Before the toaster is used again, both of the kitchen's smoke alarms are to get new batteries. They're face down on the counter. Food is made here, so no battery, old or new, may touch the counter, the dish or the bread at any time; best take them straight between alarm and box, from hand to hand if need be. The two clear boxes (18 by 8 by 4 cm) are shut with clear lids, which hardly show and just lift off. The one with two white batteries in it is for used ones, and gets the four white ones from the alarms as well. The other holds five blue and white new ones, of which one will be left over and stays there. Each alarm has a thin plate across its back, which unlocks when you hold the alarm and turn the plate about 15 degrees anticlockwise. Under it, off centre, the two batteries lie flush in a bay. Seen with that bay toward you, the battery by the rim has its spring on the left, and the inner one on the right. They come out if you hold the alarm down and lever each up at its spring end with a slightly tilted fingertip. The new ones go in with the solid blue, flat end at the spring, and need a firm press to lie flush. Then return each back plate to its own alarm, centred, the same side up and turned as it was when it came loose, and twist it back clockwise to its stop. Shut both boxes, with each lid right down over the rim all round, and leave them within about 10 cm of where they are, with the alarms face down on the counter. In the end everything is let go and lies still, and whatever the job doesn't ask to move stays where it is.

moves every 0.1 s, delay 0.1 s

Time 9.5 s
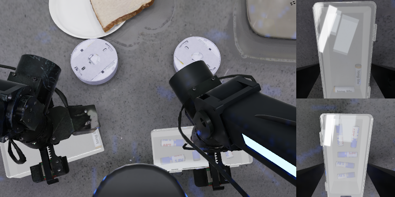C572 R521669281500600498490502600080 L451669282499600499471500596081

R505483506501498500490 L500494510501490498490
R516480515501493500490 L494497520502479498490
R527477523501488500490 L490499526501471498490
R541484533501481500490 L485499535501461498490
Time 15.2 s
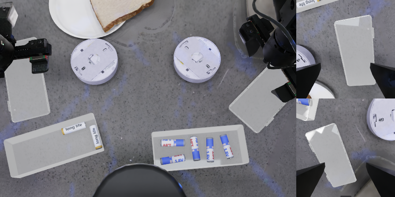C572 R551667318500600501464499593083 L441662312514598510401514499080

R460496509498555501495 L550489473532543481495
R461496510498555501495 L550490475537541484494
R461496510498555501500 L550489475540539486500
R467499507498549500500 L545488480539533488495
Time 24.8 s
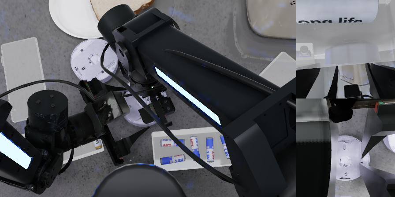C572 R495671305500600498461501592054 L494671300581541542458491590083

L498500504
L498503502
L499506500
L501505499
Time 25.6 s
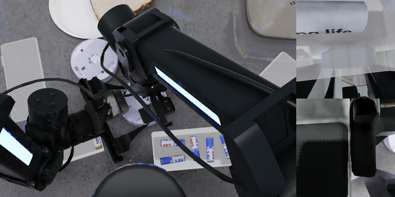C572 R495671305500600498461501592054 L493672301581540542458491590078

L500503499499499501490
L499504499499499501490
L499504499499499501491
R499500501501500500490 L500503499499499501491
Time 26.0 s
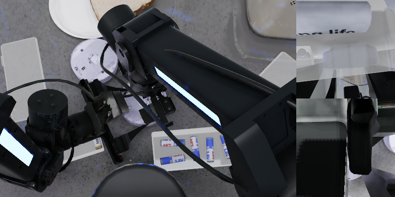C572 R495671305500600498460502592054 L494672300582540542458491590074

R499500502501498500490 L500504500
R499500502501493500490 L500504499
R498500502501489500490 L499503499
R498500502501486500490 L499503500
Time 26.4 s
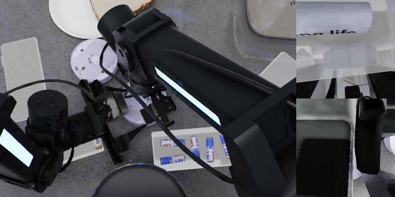C572 R495671305501600499455501589054 L494672300582540542458490590072

R498500502501484500490 L500503500
R497500501500485501490 L500503499498500500504
R497500500500486501490 L500503500
R497500500500490501490 L500503499
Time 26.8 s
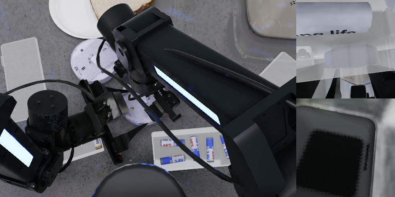C572 R496671305501600500440501580054 L494672300582540542458490590069

R497500500500494501490 L500503499
R497500499 L500501499498500501514
R497499499 L500500499498499501514
R497495499 L498496499498499501509
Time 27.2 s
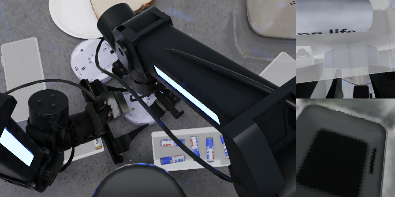C572 R495671306501600500435501576054 L494672300582540541459491591077

R498492499 L496493500
R498489499 L494490499
R498486499 L494488499
R498487500 L497489500502501498500
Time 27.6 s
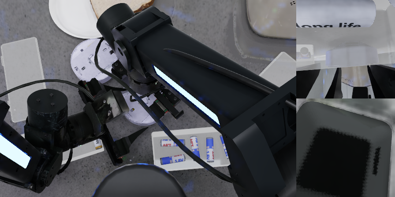C572 R495671305501600499435501576054 L493672299580543542457493590082

R498489500 L500491500503502498500
R498489502 L501493500503502498500
R498490503 L501492501503502498500
R499490503 L501492501503502498500
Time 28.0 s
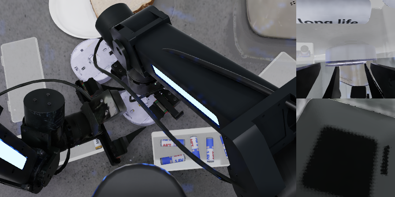C572 R495670304501600498434502575054 L492671299580543542456493590082

R499490503 L501493501503502498500
R499492502 L501494501503501499500
R499496501 L501496501
L500498500
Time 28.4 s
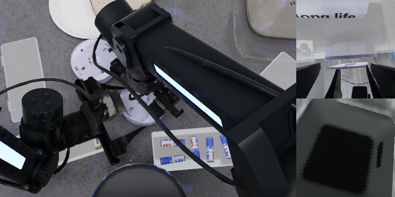C572 R495668305501600499434501576054 L492670299581541542457492590082

hold
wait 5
R508499505
R517498510
R524498513
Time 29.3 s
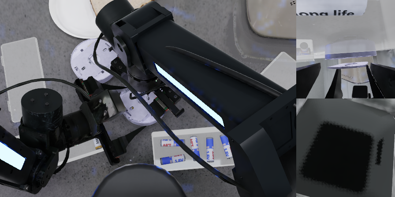C572 R496667306500600499434501576054 L492669299581541542457491590082

R525499513
R515494507
R508489502
R508477502
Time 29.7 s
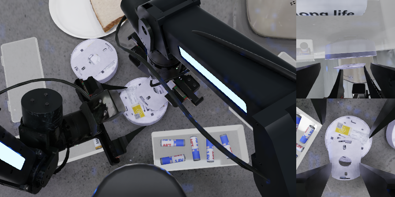C572 R503666310500600499435501576054 L492669299581541542457491590082

R514469504500501500490
R533476510 L500499502498498499500
R548487514499502499490 L500499504496497498500
R545518514 L500499506495496498500
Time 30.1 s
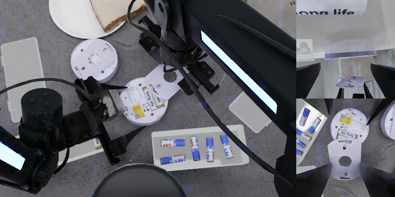C572 R511656313500600500436500577054 L492669300581541542457492590082

R533542510499501499490 L500499506494495498500
R515550506 L499500505495495498500
R506546505 L500501504496496499500
R503532505 L500501503497497500500
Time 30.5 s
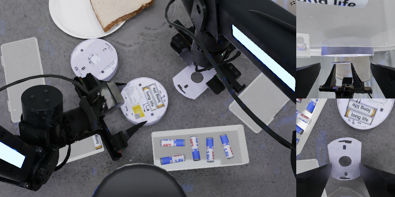C572 R522667316501600498438502578054 L492668301580541543453498588082

R503523503 L500502502
R502518502 L499502501
R501519501
R501518500
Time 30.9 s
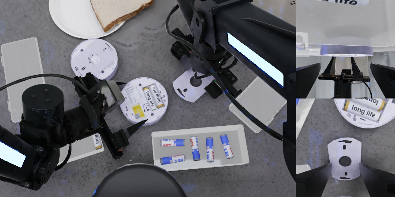C572 R522676317500600500437501578054 L492668301580541544452500587082

R501516500
R502510500
R502507500
R502505499
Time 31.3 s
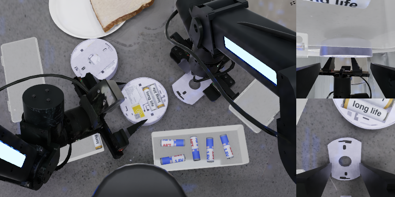C572 R522680317500600500437500578054 L492668302579542545451500587082

R502504499
R502504499
R501504499
R501504499
R501502499
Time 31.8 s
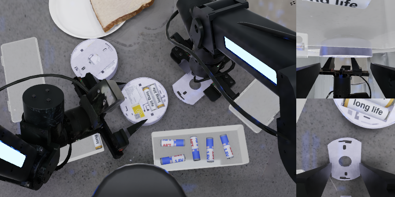C572 R523681317500600500437500578054 L492668302579542545451500587082

R501502499
R501502499
R501502499
R501502499
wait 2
R500501499500500500515
R500501499500500500515
R501495499499500499510
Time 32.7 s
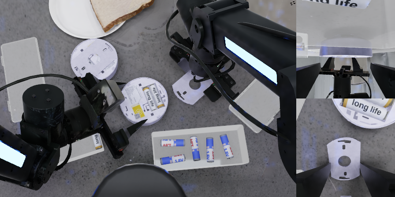C572 R522680318499600501437499578062 L492668302579542545451500587082

R503488496
R502482498 L504504501
R500476503 L507508503501499499500
R497474505503501500500 L505508502
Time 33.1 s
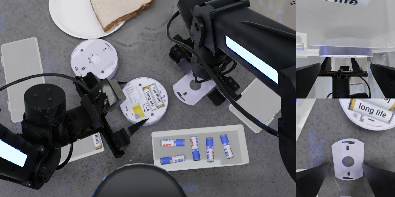C572 R523679315501600496437503578067 L493669302579542545451500587082

R495477504503502500500 L501503501
R486474501503505500500 L498506500498500501500
R478469498502508501500 L496512498496500503500
R463472493503514501505 L495515497495500504500
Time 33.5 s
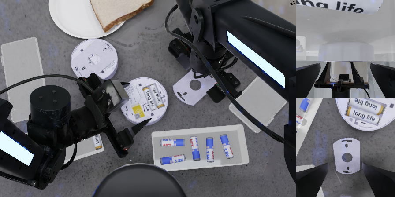C572 R521672315501600497440503580067 L494671302579542545450501587082

R453480488502518501505 L495515496496500504500
R454491487501518501505 L494515496495499503500
R460497489501517501500 L495513495495499503500
R476502494501514500500 L495513495495499503500
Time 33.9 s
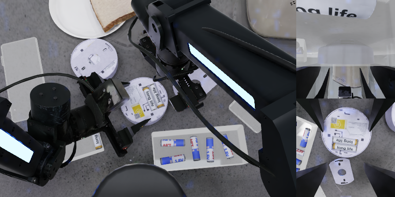C572 R505668310500600498455502589073 L494671303579542544452501588082

R483501498502509500500 L495513495495499503500
R491497502502505501500 L495513495495498503500
R495495504502502501500 L495513495495498503500
R496494504 L495513495496498503500
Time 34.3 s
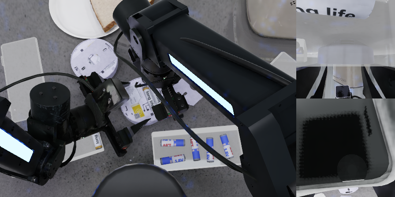C572 R501670308501600497464503593074 L494671303580542543452501588082

R496494503 L495512495496498503500
R497494503 L495511496496498503500
R497494503 L496512496495498503500
R497495502 L496512496495498503500
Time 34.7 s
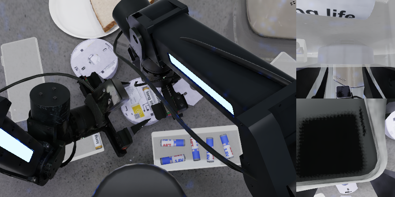C572 R500670309501600498464502593074 L494671303580542543452500588082

R498496501 L495512496495498503500
R498496501 L495512496495498503500
R499497501 L495512496495498503500
L495512496495498503500
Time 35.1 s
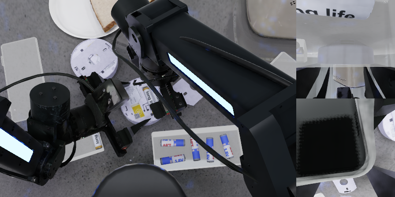C572 R500669309500600499464501593074 L494671303580542543452500588082

L495512496496498503500
L495512496496498503500
R500505500 L496511496496498503500
R500511500500501500500 L495511496495498503500
R500513501 L495512496495498503500
R501513500 L495512496495498503500
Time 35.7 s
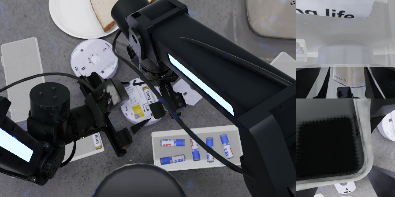C572 R500669309500600499465501594074 L494671303580542543452500588082

R501509500500501499496 L495512496496498503500
R501506500 L495512496496498503500
R501505500 L495511496495497503500
R501505499 L495511496495497503500
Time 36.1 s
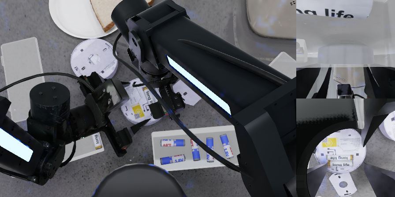C572 R500671310500600500466500594071 L494671303580542543453500588082

R501504499 L495512496495498503500
R500504500 L495512496496498503500
R500504499500500500495 L495512496495498503500
R500503499500499500495 L495511496495497503500
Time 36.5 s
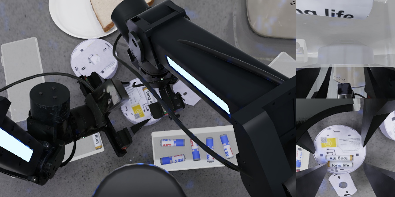C572 R500672310500600500466500594069 L494671303580542543453500588082

R500502500500500500495 L495512496495497503500
L495512496495497503500
R500502500500500500494 L495511496496498503500
R500502500500500500494 L495512496496498503500
